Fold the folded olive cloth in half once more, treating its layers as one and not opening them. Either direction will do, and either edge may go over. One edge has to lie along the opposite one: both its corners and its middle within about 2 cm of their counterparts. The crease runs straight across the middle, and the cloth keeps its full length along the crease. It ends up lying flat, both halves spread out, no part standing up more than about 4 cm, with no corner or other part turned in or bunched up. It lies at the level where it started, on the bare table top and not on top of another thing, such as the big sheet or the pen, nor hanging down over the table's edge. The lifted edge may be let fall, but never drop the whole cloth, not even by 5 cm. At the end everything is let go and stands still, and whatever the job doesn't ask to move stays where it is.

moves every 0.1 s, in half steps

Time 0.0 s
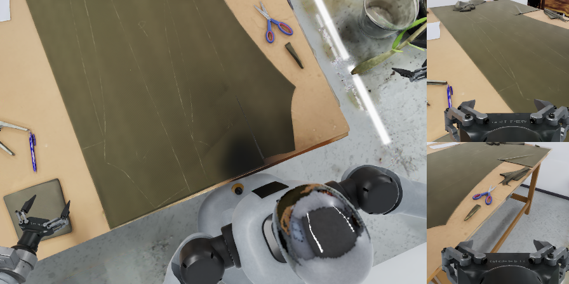C580 R644775367434558548559500581103e675745243 L380775254510556582599502486102e445744146

L482508502491510509460
L464518502483520520460
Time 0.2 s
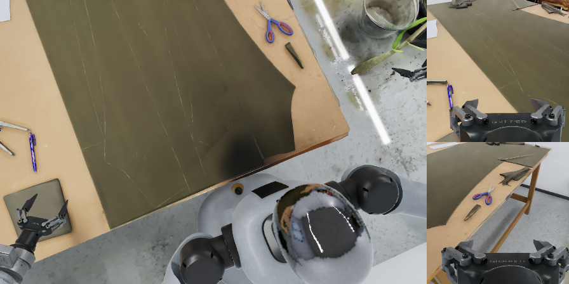C580 R644775367434558548559500581102e675745243 L378776255512560579598506481082e441742148

L455520505481524524460
L454522498479522522460e451434526
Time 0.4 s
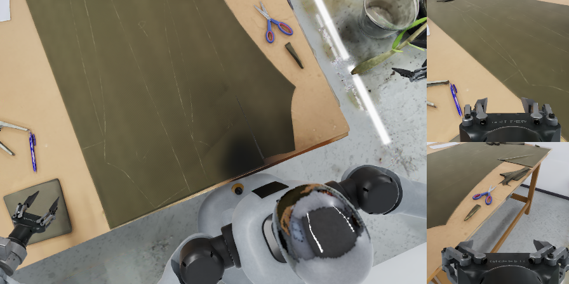C580 R644775367434558548559500581102e675745243 L373778255513566574595513471055e435737151

L454522500479522524465e452430528
L454526500479520524478
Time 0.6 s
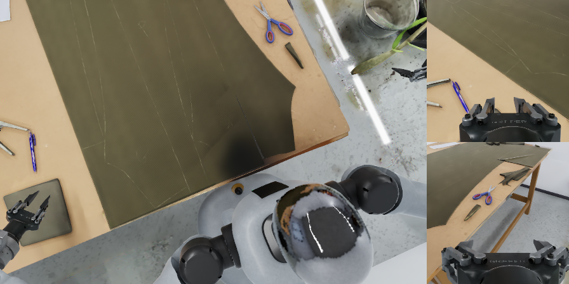C580 R644775367434558548559500581102e675745243 L368780255513573567591519462031e430731154

L454528500479520524492
L457526503481522522500
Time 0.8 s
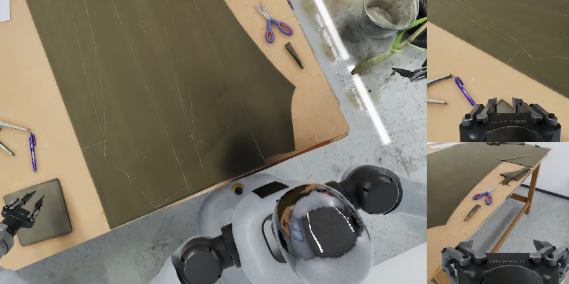C580 R644775367434558548559500581102e675745243 L364783256511579561585523454027e426728158

L459526503481524522500e465472538
L458528501479522524500e467476536
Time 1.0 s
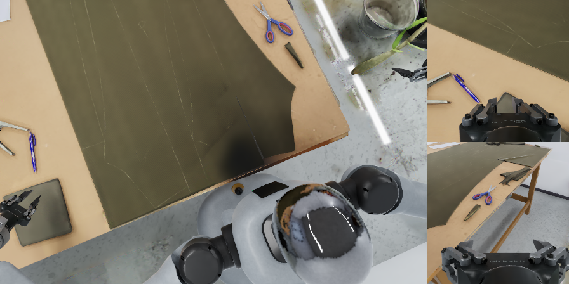C580 R644775367434558548559500581102e675745243 L359786256510584554579527444027e423726162

L459530503479522524500
L463530506481522522500
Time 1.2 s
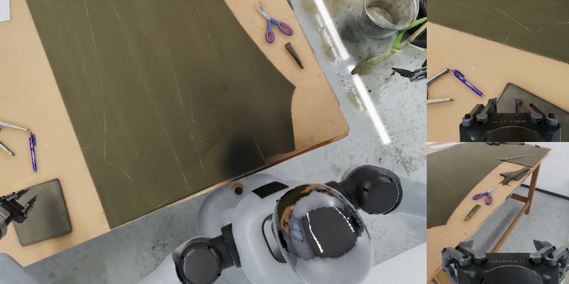C580 R644775367434558548559500581102e675745243 L355789256506588547571529436027e420725166

L463534506481522524500
L465534506481524524500
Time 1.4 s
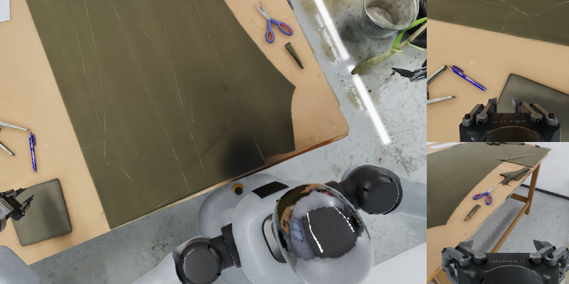C580 R644775367434558548559500581102e675745243 L351792257502592540563530428027e418724169

L471538507479524522500
L473540507479522524500
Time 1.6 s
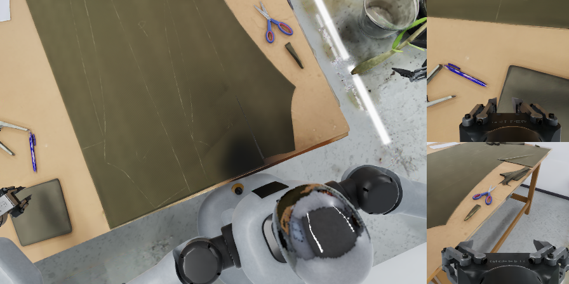C580 R644775367434558548559500581102e675745243 L347796257497594533554529421027e416723172

L486524502488514513500
L493522505491512511500
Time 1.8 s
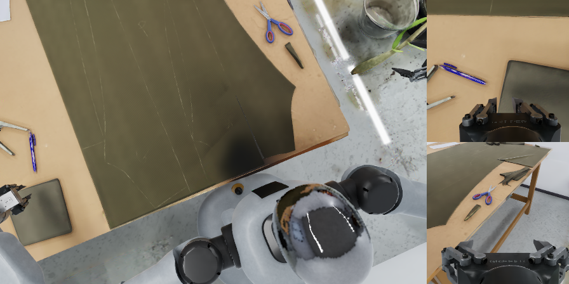C580 R644775367434558548559500581102e675745243 L346798258494595529549529418027e415723173

L488528503488514515500
L493530507486516512500
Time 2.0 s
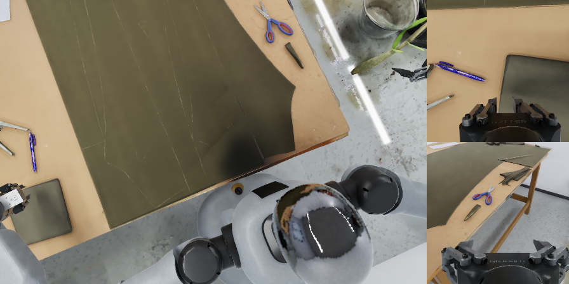C580 R644775367434558548559500581102e675745243 L344800258491596526545528415027e415723174

L498516504493510507500e495510509
L498512502495506505500e498512504
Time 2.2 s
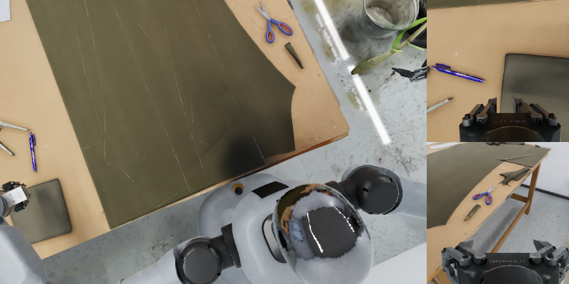C580 R644775367434558548559500581102e675745243 L344802258488597523540526412027e414724175

L496514502493506507500
L498514504493508507500
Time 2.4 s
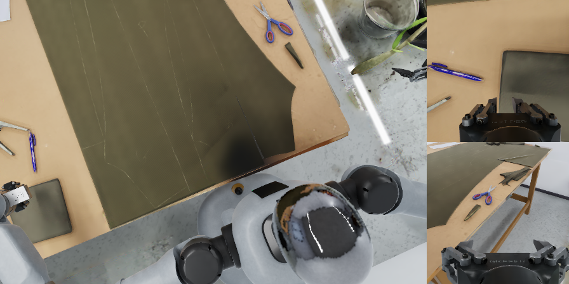C580 R644775367434558548559500581102e675745243 L343803258486597521537525411027e414724176

L499512506495508505500
L498514502495506505500
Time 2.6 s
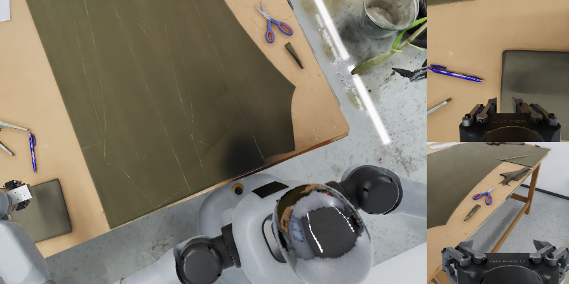C580 R644775367434558548559500581102e675745243 L343804259485597520535524409027e414724176

L498514502495506505500
L500512504495506505500
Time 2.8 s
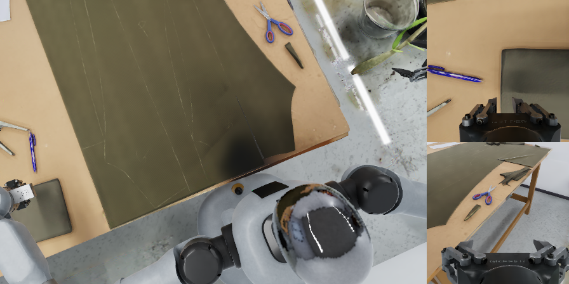C580 R644775367434558548559500581102e675745243 L342805259483597519532523408027e413724177

L500508502496506503500
L502504502
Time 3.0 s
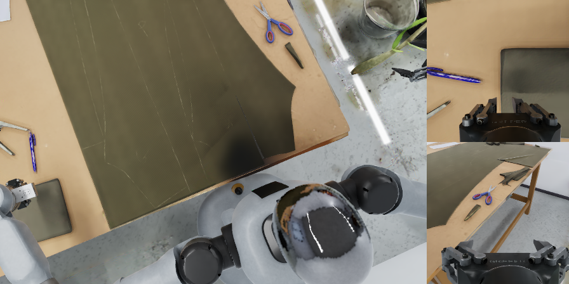C580 R644775367434558548559500581102e675745243 L342806259483597518531523408027e413724177

hold
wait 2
L498506500
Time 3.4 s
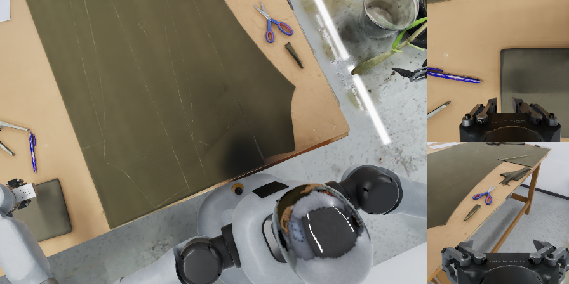C580 R644775367434558548559500581102e675745243 L342806259483597518530522407027e413724177

L498510502500498502500
L496512502
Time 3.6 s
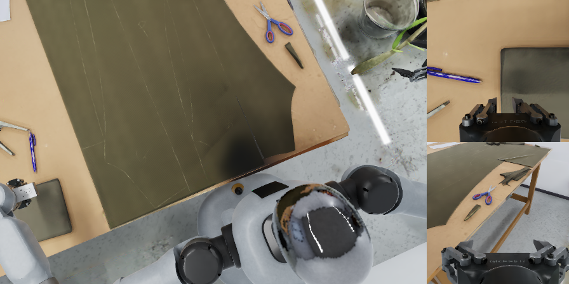C580 R644775367434558548559500581102e675745243 L342807259482597518531523408027e413724177

L496510503
L496510503
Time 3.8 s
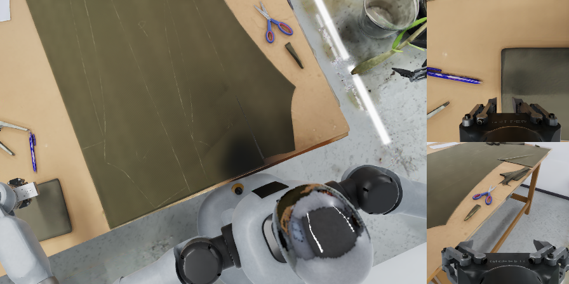C580 R644775367434558548559500581102e675745243 L342808260482597518531523408027e413724178

L496510502
L496510500
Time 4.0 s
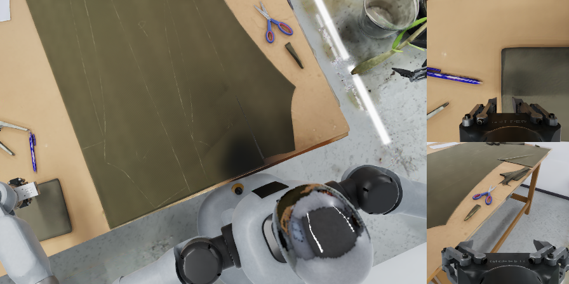C580 R644775367434558548559500581102e675745243 L341809260482597518531523408027e413723178

L496510500
L498512500
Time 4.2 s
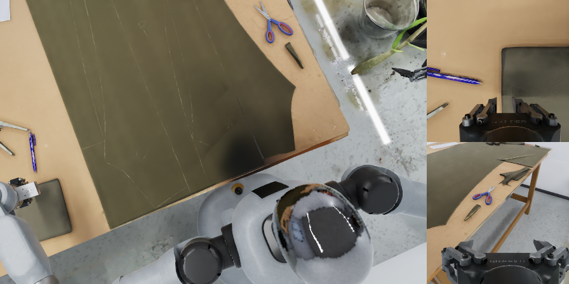C580 R644775367434558548559500581102e675745243 L341810260482597518531523408027e412723178

L498512500
L498510502
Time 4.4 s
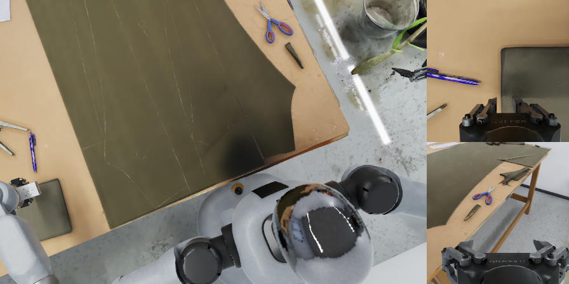C580 R644775367434558548559500581102e675745243 L341811260482597518531523407027e412723179

L496510502
L496510502
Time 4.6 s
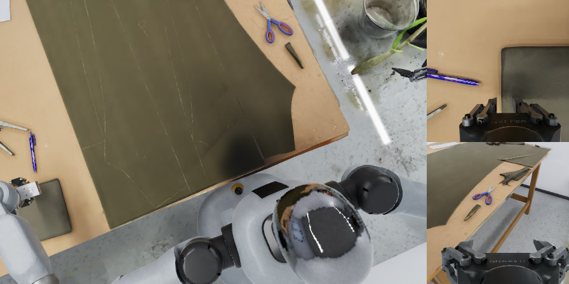C580 R644775367434558548559500581102e675745243 L341812260482597518531523407027e412723179

L496512502
L498512502
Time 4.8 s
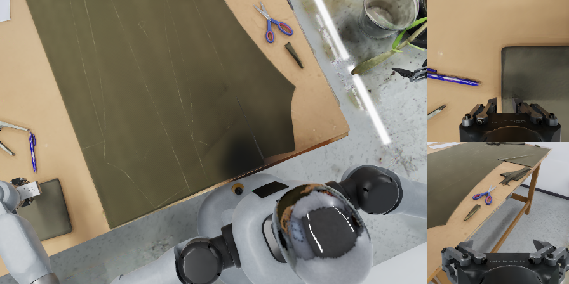C580 R644775367434558548559500581102e675745243 L341813261482597518531523407027e412723180

L498510502
L500500500
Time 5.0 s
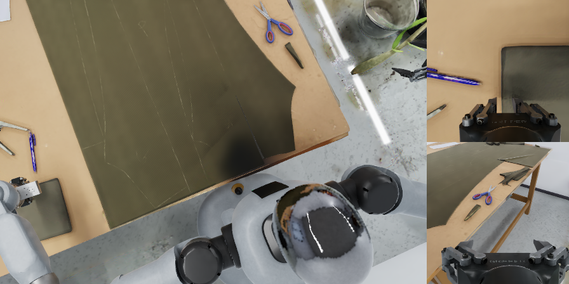C580 R644775367434558548559500581102e675745243 L340814261481597518531523408027e412723180

L500500500
hold
hold
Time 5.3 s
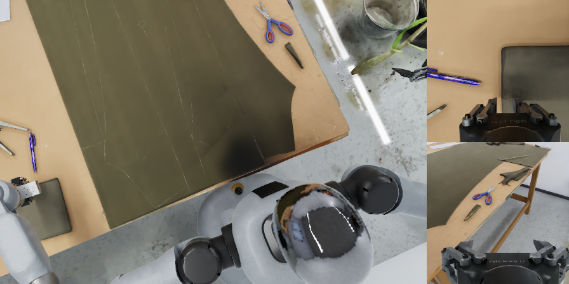C580 R644775367434558548559500581102e675745243 L340814261481597518531523408027e412723180

L500502500500500500473
L500502500500500500473
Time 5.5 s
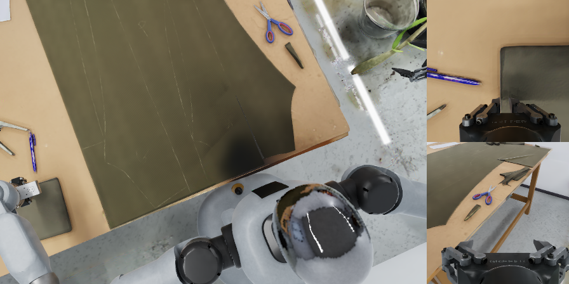C580 R644775367434558548559500581102e675745243 L340814261481597518531523408013e412723180

L500502500500500500484
L500500500500500500491
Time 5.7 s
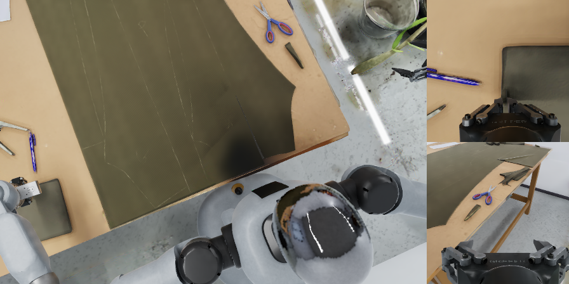C580 R644775367434558548559500581102e675745243 L340814261481597518531523408009e412723180

L500500500500500500491
L500500500500500500491
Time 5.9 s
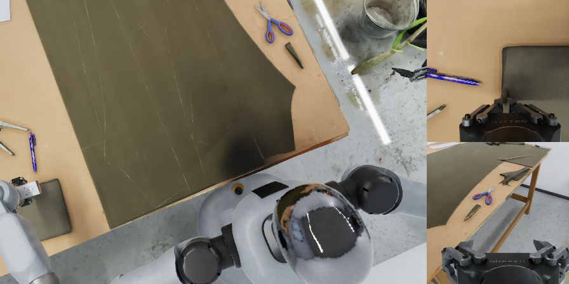C580 R644775367434558548559500581102e675745243 L340814261481597518531523408009e412723180

L502474496502500500491
L503448492506500499491
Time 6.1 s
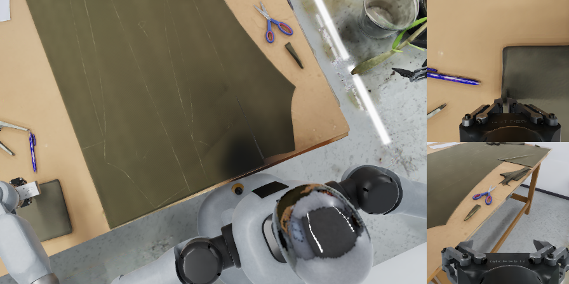C580 R644775367434558548559500581102e675745243 L341811260482597518531523408009e413723178

L507426479510500501491
L510420465511500505491
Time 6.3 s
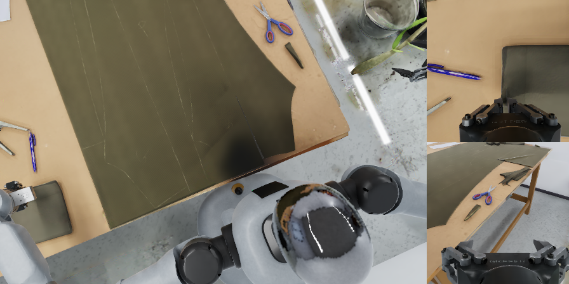C580 R644775367434558548559500581102e675745243 L341804257481596521531526409009e415724173

L518424448517500508491
L526434439519502508491
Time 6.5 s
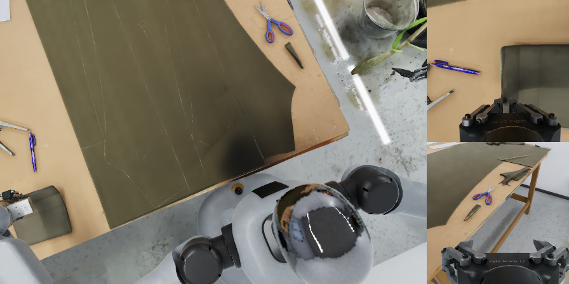C580 R644775367434558548559500581102e675745243 L343796251479594527531533411009e421726165

L526458433517500506491
L525474441517502506491
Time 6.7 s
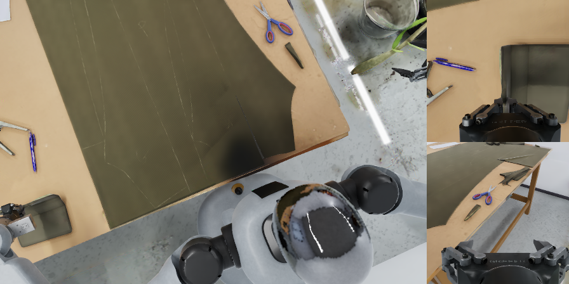C580 R644775367434558548559500581102e675745243 L346793244477592533530539413009e428728156

L525484445515502506491
L523496442515500506491
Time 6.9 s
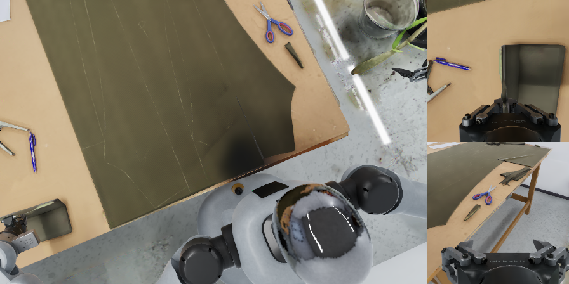C580 R644775367434558548559500581102e675745243 L348792237476589538529544415009e436731150

L523508442515500506491
L526518437513500506491e579512447
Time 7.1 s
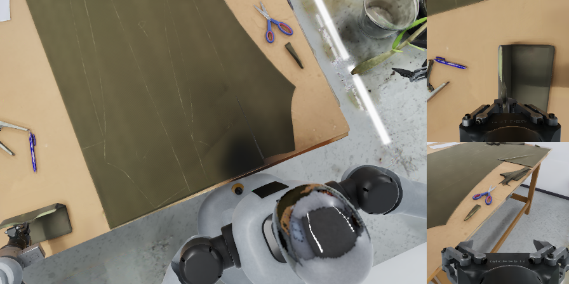C580 R644775367434558548559500581102e675745243 L350793231474586543528549418009e443733144

L523528442515500506491e578514455
L520536448515500506491
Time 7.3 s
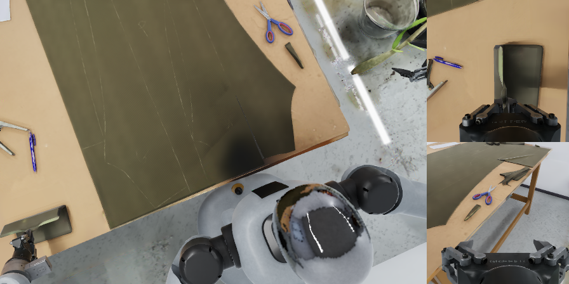C580 R644775367434558548559500581102e675745243 L352796225472583548527555421009e451734140

L517536456513500506491
L511522475510500503491
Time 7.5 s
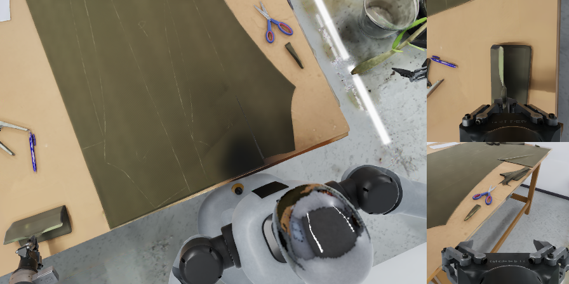C580 R644775367434558548559500581102e675745243 L353799222471581551526558423009e456736138

L508522485508500503491
L505522491508502503491e519498490
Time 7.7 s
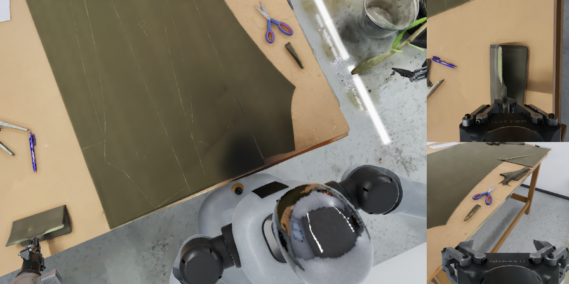C580 R644775367434558548559500581102e675745243 L354802220470579554525561425009e459738137

L506526487506500501491e517488490
L504520486504500502491
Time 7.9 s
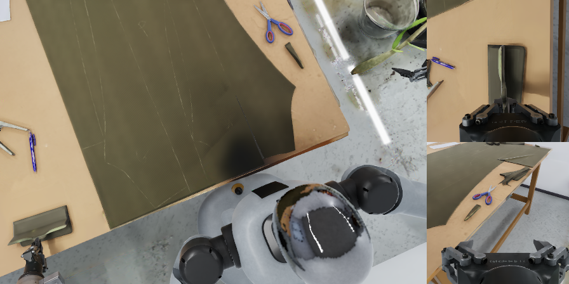C580 R644775367434558548559500581102e675745243 L355804219470577555524563426009e461737136

L504518486
L501512492504498500491
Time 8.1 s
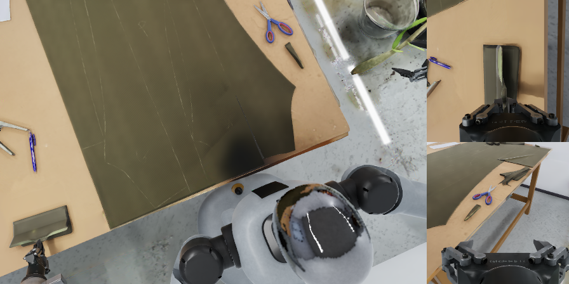C580 R644775367434558548559500581102e675745243 L355806218469577556524563427009e462738135

L500510496e503480494
L501510492504500502491e503472494
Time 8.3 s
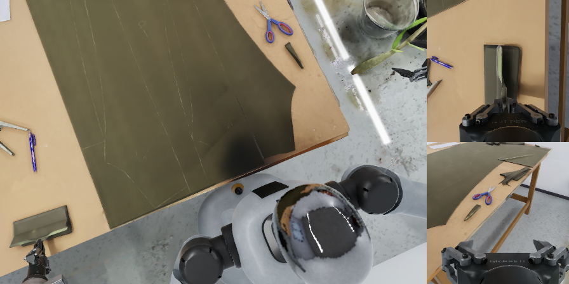C580 R644775367434558548559500581102e675745243 L355806218469576557524565428009e463736135

L501512490
L501512490502500500491
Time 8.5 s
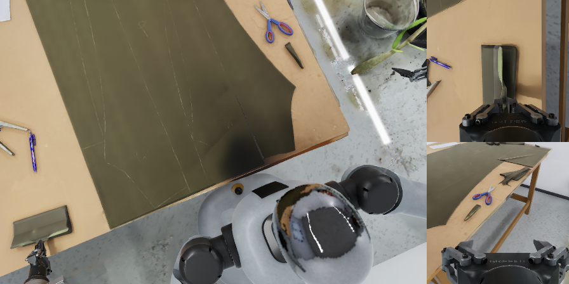C580 R644775367434558548559500581102e675745243 L355807217469575558524565428009e463735135

L501506494
L500502496e500490498
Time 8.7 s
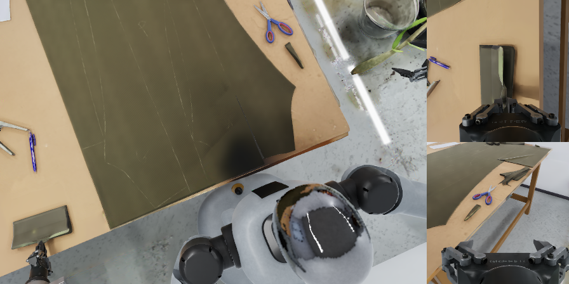C580 R644775367434558548559500581102e675745243 L356808217469575558524566428009e463735135

Le498488498
hold
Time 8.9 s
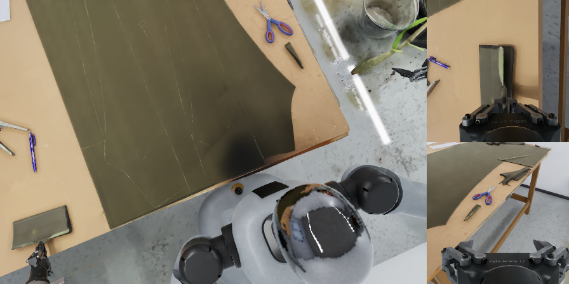C580 R644775367434558548559500581102e675745243 L356808216469575558524566428009e463734134

hold
hold
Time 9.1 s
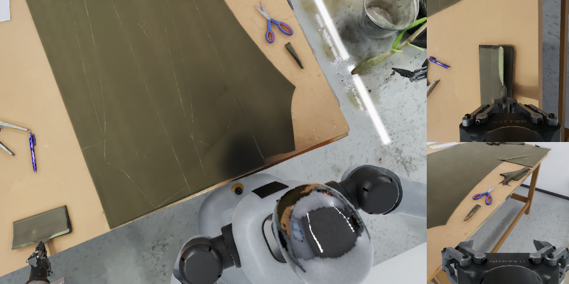C580 R644775367434558548559500581102e675745243 L356808216469575558524566428009e463734134

L500498502500500500527
L500498502500500500527
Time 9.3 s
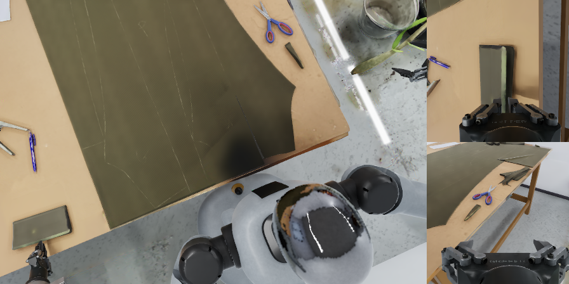C580 R644775367434558548559500581102e675745243 L355808217468575558524566428021e463734134

L500498498500500500522
L500496496500500500507e498476498
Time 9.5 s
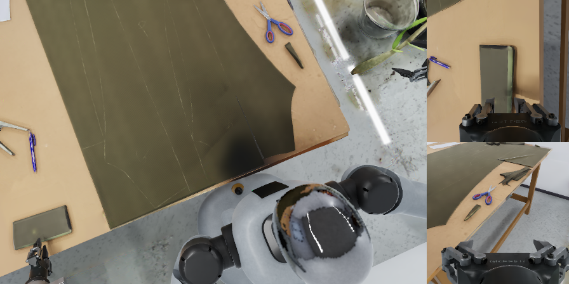C580 R644775367434558548559500581102e675745243 L355808217468575558524566429034e463733134

L506484485e507468493
L509472475
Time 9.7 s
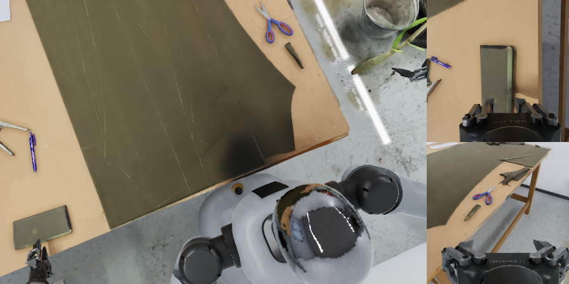C580 R644775367434558548559500581102e675745243 L356806215469575559524566429035e464730134

L507450477
L506438481
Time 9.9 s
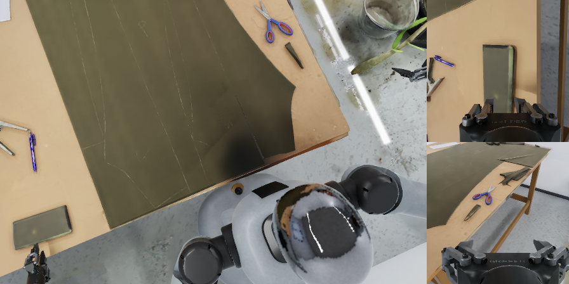C580 R644775367434558548559500581102e675745243 L357800213469575559524566429035e466727133

L503432488
L503434490e513494495
